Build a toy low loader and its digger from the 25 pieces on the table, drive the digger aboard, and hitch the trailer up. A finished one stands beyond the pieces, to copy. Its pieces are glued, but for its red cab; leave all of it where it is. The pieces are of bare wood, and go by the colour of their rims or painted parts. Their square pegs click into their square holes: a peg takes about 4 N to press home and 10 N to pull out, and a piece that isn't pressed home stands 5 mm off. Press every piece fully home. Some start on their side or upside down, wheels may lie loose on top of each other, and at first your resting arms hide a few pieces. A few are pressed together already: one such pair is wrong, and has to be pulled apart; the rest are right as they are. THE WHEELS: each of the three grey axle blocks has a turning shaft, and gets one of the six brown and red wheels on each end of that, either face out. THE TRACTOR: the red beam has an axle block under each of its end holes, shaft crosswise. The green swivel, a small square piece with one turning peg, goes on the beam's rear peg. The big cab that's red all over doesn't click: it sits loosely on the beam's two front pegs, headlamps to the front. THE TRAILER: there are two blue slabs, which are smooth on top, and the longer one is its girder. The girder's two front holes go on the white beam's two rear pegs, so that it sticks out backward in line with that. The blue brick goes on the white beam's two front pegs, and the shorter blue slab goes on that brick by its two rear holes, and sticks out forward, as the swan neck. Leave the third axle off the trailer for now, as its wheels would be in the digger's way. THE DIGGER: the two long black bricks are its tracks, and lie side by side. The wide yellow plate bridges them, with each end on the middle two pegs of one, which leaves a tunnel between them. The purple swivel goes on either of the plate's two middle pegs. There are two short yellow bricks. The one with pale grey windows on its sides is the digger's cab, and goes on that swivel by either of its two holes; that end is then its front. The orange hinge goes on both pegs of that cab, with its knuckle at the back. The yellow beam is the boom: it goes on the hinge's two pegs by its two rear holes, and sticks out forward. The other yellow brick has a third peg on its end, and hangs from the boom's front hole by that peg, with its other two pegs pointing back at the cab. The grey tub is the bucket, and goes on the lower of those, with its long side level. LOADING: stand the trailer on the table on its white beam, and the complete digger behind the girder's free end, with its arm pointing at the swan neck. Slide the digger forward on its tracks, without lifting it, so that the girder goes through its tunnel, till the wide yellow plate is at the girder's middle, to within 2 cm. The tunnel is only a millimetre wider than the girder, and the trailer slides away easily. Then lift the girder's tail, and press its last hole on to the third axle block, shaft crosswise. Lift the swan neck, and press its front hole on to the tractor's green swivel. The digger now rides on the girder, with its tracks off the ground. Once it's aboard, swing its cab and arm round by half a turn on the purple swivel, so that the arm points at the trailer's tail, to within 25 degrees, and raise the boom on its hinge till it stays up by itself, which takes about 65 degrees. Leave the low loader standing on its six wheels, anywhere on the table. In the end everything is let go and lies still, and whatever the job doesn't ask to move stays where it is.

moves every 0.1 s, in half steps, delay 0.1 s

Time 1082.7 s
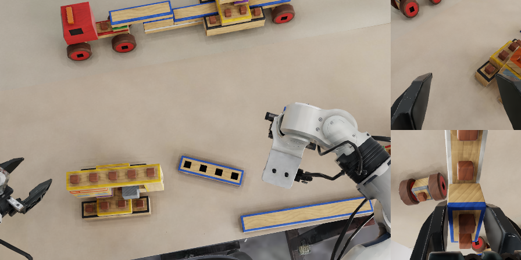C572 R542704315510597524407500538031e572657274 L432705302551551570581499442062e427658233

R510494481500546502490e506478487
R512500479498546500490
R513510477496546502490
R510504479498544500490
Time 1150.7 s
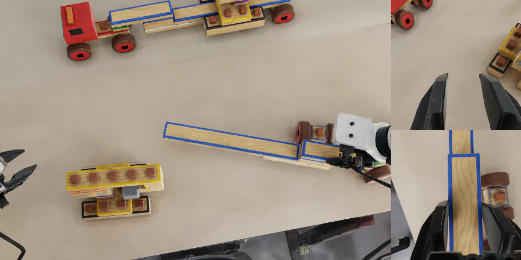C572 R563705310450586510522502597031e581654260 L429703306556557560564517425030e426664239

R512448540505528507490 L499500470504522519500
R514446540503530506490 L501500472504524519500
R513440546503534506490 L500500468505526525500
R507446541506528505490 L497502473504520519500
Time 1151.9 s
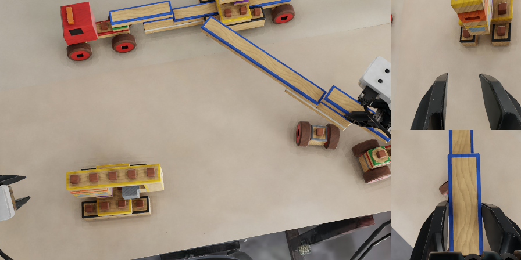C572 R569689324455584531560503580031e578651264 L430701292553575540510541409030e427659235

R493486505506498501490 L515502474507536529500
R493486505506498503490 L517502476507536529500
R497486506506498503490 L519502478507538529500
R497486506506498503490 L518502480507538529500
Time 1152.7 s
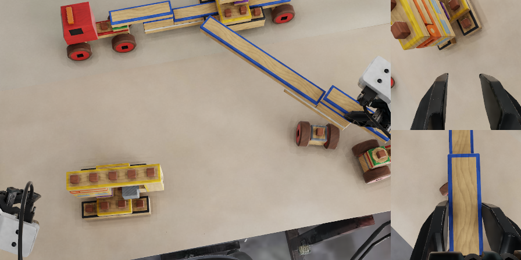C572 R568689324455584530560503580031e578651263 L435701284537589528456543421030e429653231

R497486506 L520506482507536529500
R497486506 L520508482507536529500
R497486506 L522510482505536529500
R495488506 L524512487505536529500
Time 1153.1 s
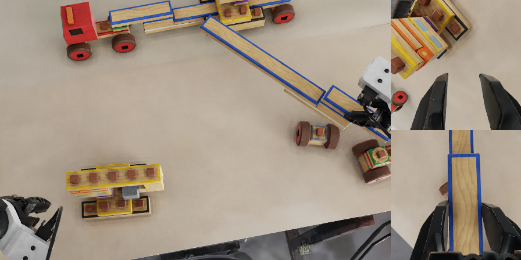C572 R569688324455584531560503580031e578651263 L439701282527593525433537436030e430650229

R495488506 L525512489507536529500
R495488506 L527514493507536531500
R496488504 L527518493507534531500
R496488504 L532522500507534529500
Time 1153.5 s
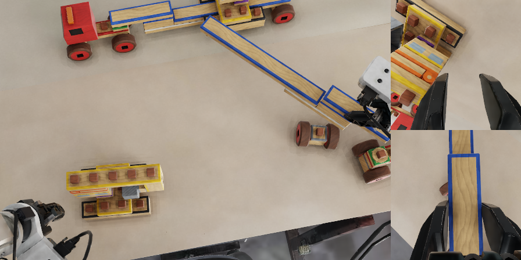C572 R568689324455584531560503580031e578651263 L443703281515596525415526455030e430650228

R495488506 L534526502507534529500
R497486506 L539532510507536531500
R497486506 L541534513507534529500
R497486506 L529524511506522521500
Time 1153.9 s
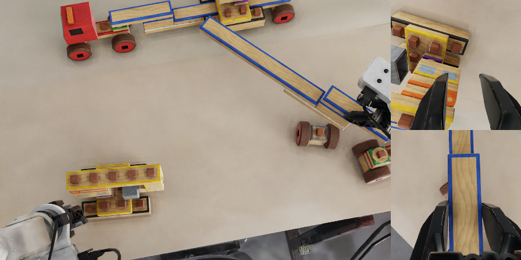C572 R568689324455584531560503580031e578651263 L451708282505596527404512476030e429652231

R497486506 L519520512504514515500
R497488506 L519520514503510512500
R497488506 L521522514503510510500
R497486506 L515518510503508510500
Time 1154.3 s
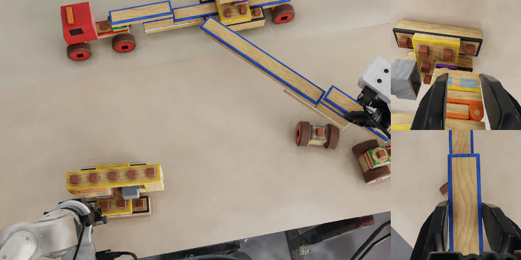C572 R568689324455584531560503580031e578651263 L455710285501596529401506485030e427657237

R497486506 L509516507501506508500
R497488506 L509516505499506506500
R497488506 L509516505499504506500
R495488506 L511516505499504506500
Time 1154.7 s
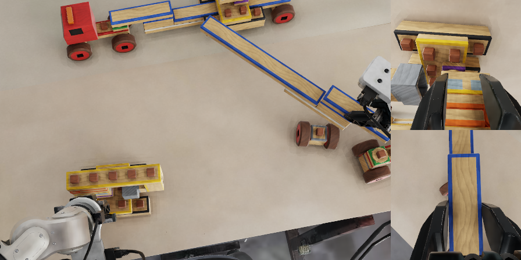C572 R568689324455584531560503580031e578651263 L457712287498595531401502488030e427661241

R495488506 L511514505499506506500
R496488504 L508512503500504504500
R498486504 L502508498
R495486506 L500506498
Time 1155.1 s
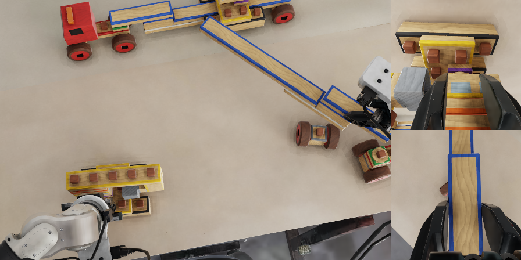C572 R568689324455584530560503580031e578651263 L458714288497595531401500490030e427663243

R497488506 L500506496
R497486506 L500506496
R497486506 L500506496
R497488506 L500506496
R497488506 L500506496
R497486506 L500506496
R497488506 L500506496
R497488506 L500506496
R497486506 L502506496
R497486506 L502504498
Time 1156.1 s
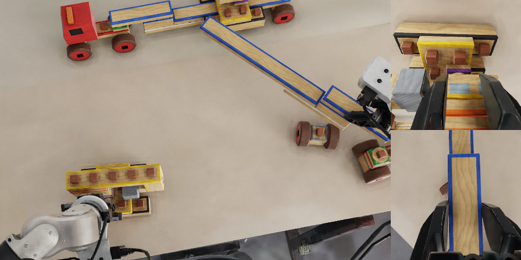C572 R568689324455584531560503580031e578651263 L458714287496595531400499490030e427663243

R497488506
R497488506 Le504472500
R497488506 Le510444503
R495488506 L499508492e516430504
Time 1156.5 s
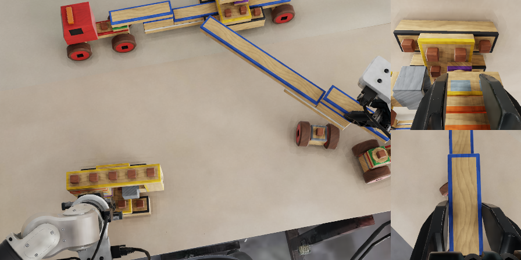C572 R568688324455584531560503580031e578651263 L459710291496593537400499492030e428659243

R495488506 L495530473484496498500e515442506
R495488506 L492540467480494500500
R496488504 L488542466480494500500
R496488504 L494526481488498501500
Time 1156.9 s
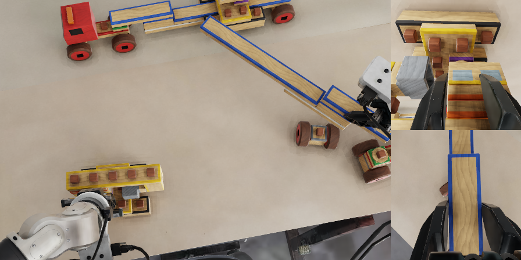C572 R568688324455584531560503580031e578650263 L458713288496595532401499490030e430651244

R498490504 L500506496
R498490504
R498490504
R500490504
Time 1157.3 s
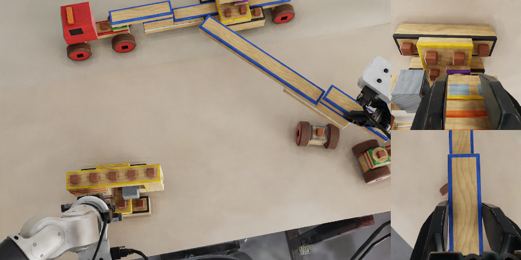C572 R568688324455584531560503580031e578650263 L458714287496595531401499490030e430651244

R500490504
R500490504
R500490504
R498490504
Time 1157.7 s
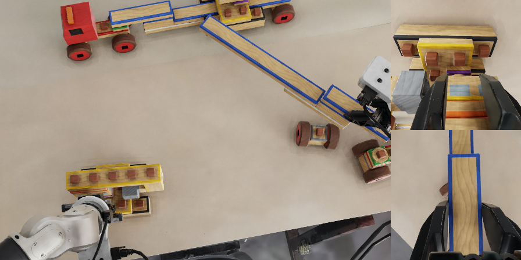C572 R568688324455584531560503580031e578650263 L458714287496595530400499490030e430651244

R498490504
R498490504
R498490504 L502506500500502498500
R498490504 L504512500
R498490504 L504516500500504496500
R498490504 L504510500
R500492504 L502504498
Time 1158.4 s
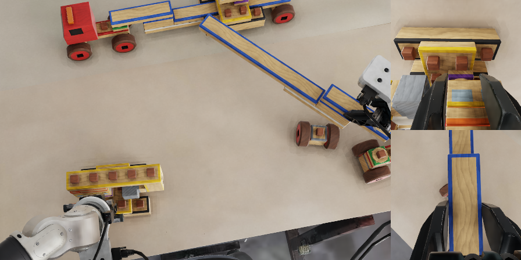C572 R568688324455583531560502580031e578650263 L459716287498595530400500492030e430651245

R500494502
R500494502
R498494502
R498494502
R500494502
R500494502
R500494502
R500494502
R500494502
R500494502
R500494502
R500494502 L500502500
R500496502 L500504502
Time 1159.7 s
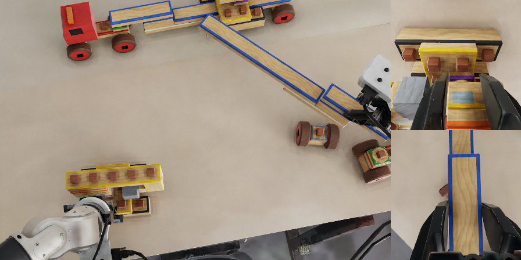C572 R568687324455583532559502580031e578650263 L459716287498595530400501492030e430652245

L500510502
L500512504
L499512506
L499512506
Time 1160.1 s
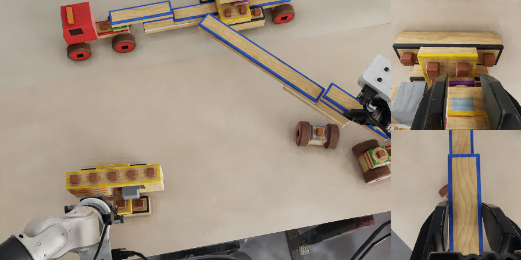C572 R568687325454583532559501581031e578650263 L459718287498595530400501493030e430652245

L499510506
L499508506
L499504506502500500471
L500502504502500500471
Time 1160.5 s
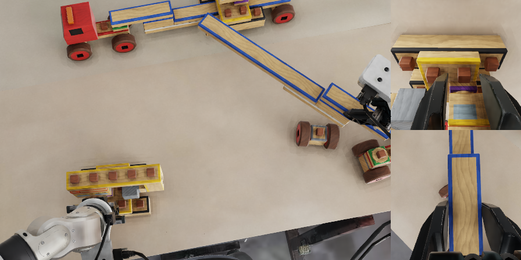C572 R568687325454583532559501581031e578650263 L459720287499595530400501493016e430652246

L498500504502498500485
L500500504502498500489
L500500504502500500489
L498500504502498500489
L498500504
L500500504
L500500504
L498500504
L498500504
L498500504
L500500504
L500500504
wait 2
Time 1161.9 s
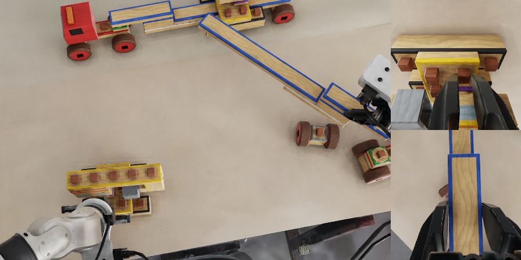C572 R568687325454583532559501581031e579650262 L459720287498595530400500493013e430652247

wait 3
R491516477498492498490
R481532452498484496490
R477534451496482496490
R470540448497480494490
R470544444497478492490
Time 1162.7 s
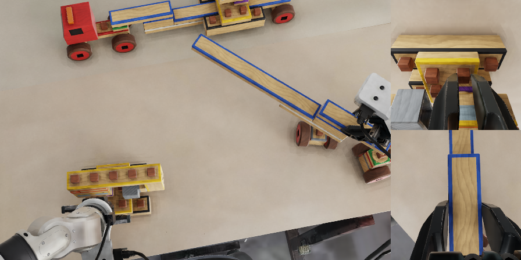C572 R565691317453584528553501585031e582651256 L459720287498595530400501493013e430652247

R474540447497480494490
R472546448497478494490
R474554447497476494490
R479546455495480493490
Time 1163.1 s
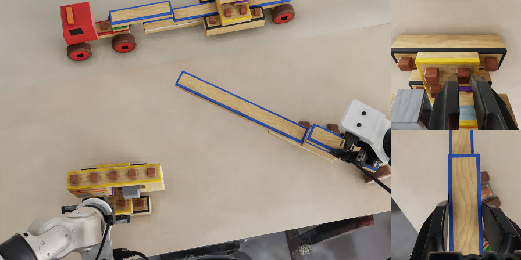C572 R562698308453586523543500590031e583652251 L459720287498595530400501493013e430652247

R483546470496480496490
R490550479498480498490
R496558483496478498490
R495554491498478500490
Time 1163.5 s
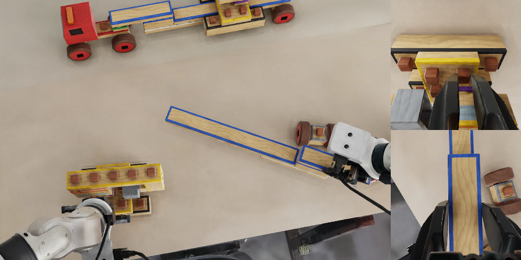C572 R560706304452587516532500595031e584653251 L459720287498595530400501493013e430652247

R498538496500486500490
R503528494500486500490
R500524496498482500490
R503526494496480498490
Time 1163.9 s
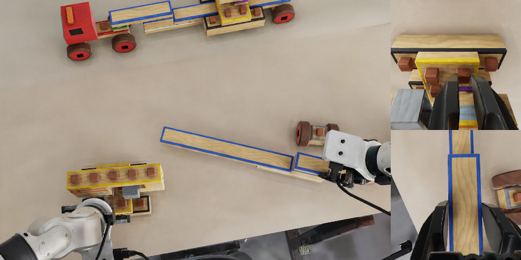C572 R559711304451587512522499598031e583654255 L459720287498595530400501493013e430652247

R503520494498480500490
R505516493498482500490
R503514492498480500490
R505514493496480500490
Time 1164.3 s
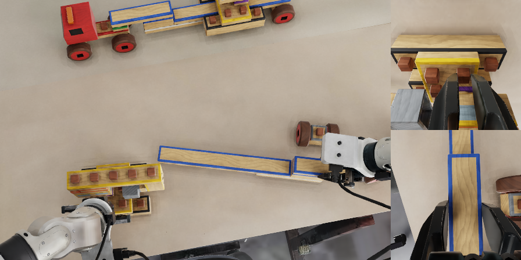C572 R559714304450587506510498599031e582655259 L459720287498595530400501493013e430652247

R505514493496480500490
R505512493498484500490
R503510494498488502490
R501510494498490502490
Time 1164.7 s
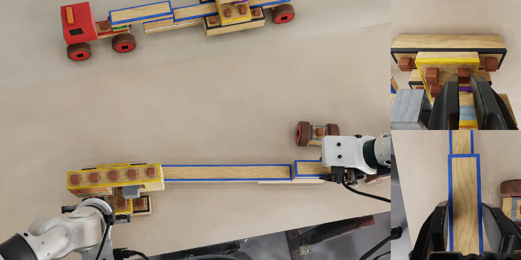C572 R560715304450587501499499600031e581657262 L459720287498595530400501493013e430652247

R498510496498490502490
R498510496498494502490
R498512496
R501514494
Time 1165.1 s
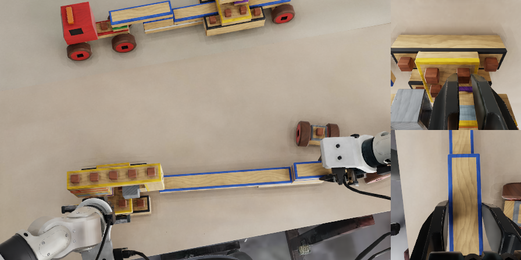C572 R560716304450587498494499600031e580658264 L459720287498595530400501493013e430652247

R501516494
R501512494
R498508496
R498506496
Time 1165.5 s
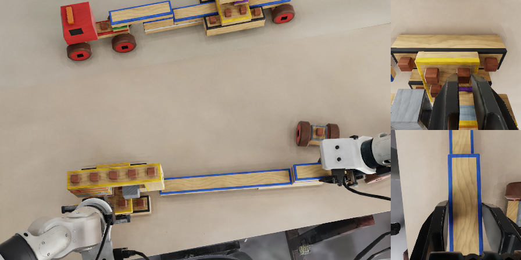C572 R560717303450587498494499600031e580659264 L459720287498595530400501493013e430652247

R498506496
R499506494
R501506494
R501506494
R501506494
R501506494
R501506494
R500504496
R500504496
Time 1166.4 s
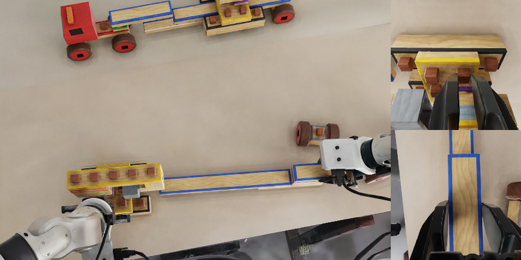C572 R560718303450587497494500600031e580659264 L459720288498595531400501492013e430652247

R500502498
hold
R500504498498498498490
R498508498
R500508498
R500506498
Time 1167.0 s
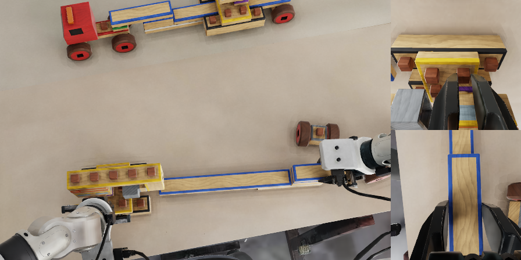C572 R560718303450586497494500600031e580659264 L459720288498595531400501492013e430652247

R502506496
R502506496
R502506496
R502506496
R502506496
R502506496
R502506496
R502506496
R502506496
R502506496
R500506496
R500504498
R500504498
R500504498
R500504498
R500504498
R500504498
R500504498
R500504498
R500504498
R500504498 L506500501
R500504498 L512500499
R500504498 L516500498
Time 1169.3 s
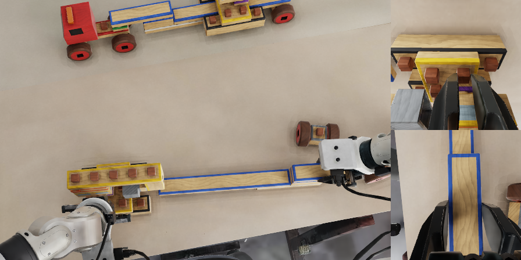C572 R560718303450586497494500600031e580659264 L459720288497595531400500492013e430652247

R500504498 L517500496
R500504498 L517500494
R500504498 L517500494
R500504498 L517500494
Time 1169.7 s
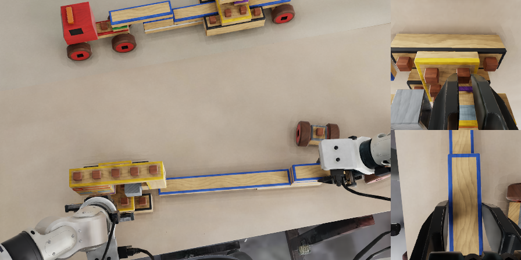C572 R560718303450586497494500600031e580659264 L460720289496595532400499491013e430652249

R500504498 L517500494
R500504498 L517500492
R500504498 L517500492
R500504498 L513500491
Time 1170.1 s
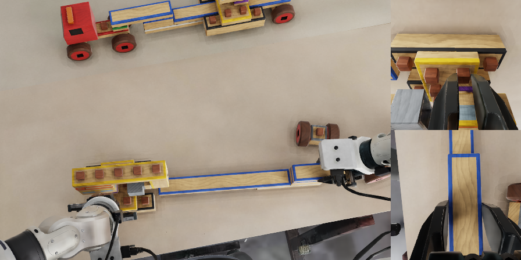C572 R560718303450586497494500600031e580659264 L462720289496595532400499490013e431652250

R500504498 L511500493
R500504498 L509500493
R500504498 L509500493
R500504498 L509500493
R500504498 L509500493
R500504498 L509500493
R500504498 L509500493
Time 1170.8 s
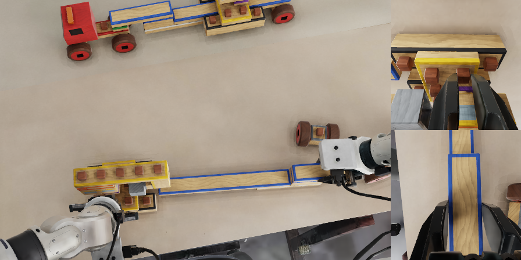C572 R560718303450586497494500600031e580659264 L462720289497595532400500491013e431652250

R500504498 L507500495
R500504498 L504500496
R500504498
R500504498
R500504498
R500504498 L502500496
R500504498 L503500494
R500504498 L503500494
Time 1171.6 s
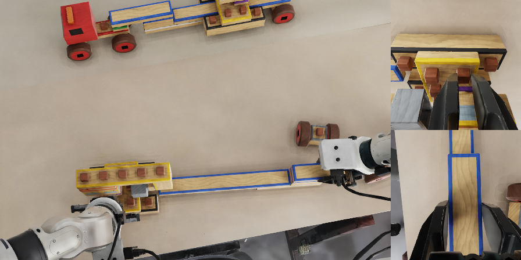C572 R560718303450586497494500600031e580659264 L463720288498595531400500492013e431652250

R500504498 L501500494
R500504498
R500504498
R500504498
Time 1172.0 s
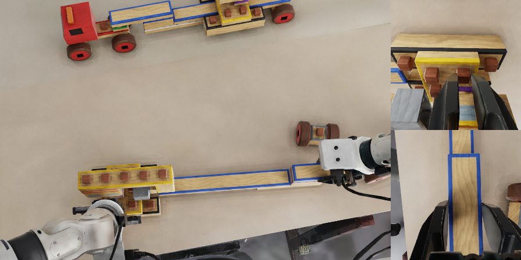C572 R560718303450586497494500600031e580659264 L464720287498595531400501493013e431652250

R500504498
R500504498
R500504498
R500504498
R500504498
R500504498
R500504498
R500504498
R500504498
R500504498
R500504498 L498500502
R500504498
R500504498 L500500504
R500504498 L500500504
R500504498 L500500504
R500504498 L500500504
R500504498 L500500504
R500504498 L500500504
R500504498 L498500504
R500504498 L500500504
R500504498 L500500504
R500504498 L500500504
R500504496 L500500504
R500504498 L500500504
R500504498 L500500504
R500504498 L500500504
R500504498 L500500504
R500504498 L500500504
R500504498 L499500506
R500504496 L499500506
R500504498 L499500508
R500504498 L499500508
R500504498 L499500506
